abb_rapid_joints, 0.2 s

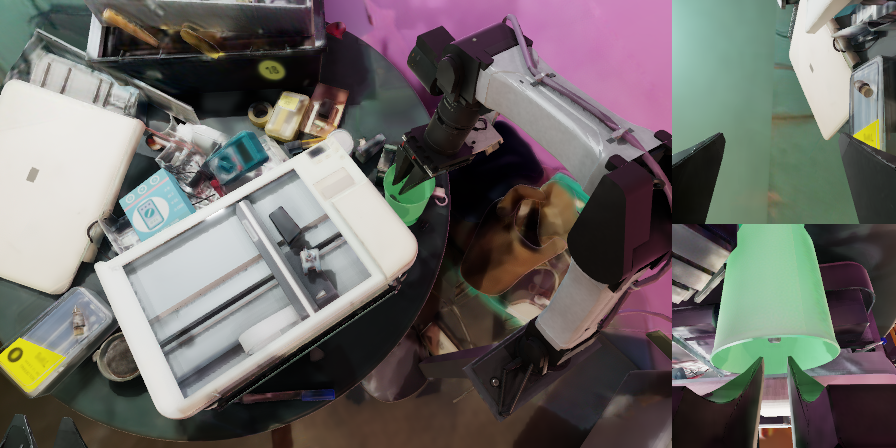R joints -4 109 93 -80 -14 90, 339 -249 124, -8 25 -97, -99 8 10, 17. L joints 39 51 20 6 73 112, 284 330 191, 80 -59 -12, -12 4 -99, 86. Camera 150 7 764, 28 -18 -94, -53 -85 1
T_ROB_R: MoveAbsJ [-4.0,109.1,92.9,-79.7,-13.9,90.4], vmax, fine, tool0;
T_ROB_R: g_MoveTo 17.0;
T_ROB_L: MoveAbsJ [38.6,51.1,19.9,6.4,73.3,111.5], vmax, fine, tool0;
T_ROB_L: g_MoveTo 86.3;

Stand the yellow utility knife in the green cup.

T_ROB_R: MoveAbsJ [-5.0,101.7,93.8,-78.1,-15.1,85.4], vmax, fine, tool0;
T_ROB_R: g_MoveTo 16.2;
T_ROB_L: g_MoveTo 86.9;
